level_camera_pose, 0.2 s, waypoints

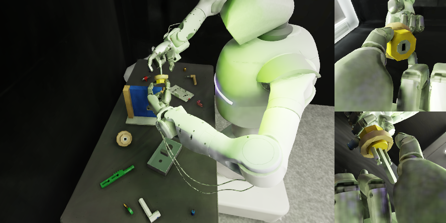R -26 491 735, 5 47 -88, 100 0 5, 72, tips -60 -48 202, -59 -133 201, -29 -73 101, -9 -76 96, 11 -84 87. L -22 519 679, 28 -23 93, -78 51 36, 42, tips -48 71 197, -48 124 197, -23 80 98, -2 81 92, 15 86 84. Camera 826, 0 72 70, 100 0 0
R493623434505547412600500505072t500500500i500500500m500500500r500500500l500500500 L494630420528477593422551536042t500500500i500500500m500500500r500500500l500500500

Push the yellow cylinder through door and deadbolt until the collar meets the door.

R493622435505547412600500506075 L494630420528477593422551536000
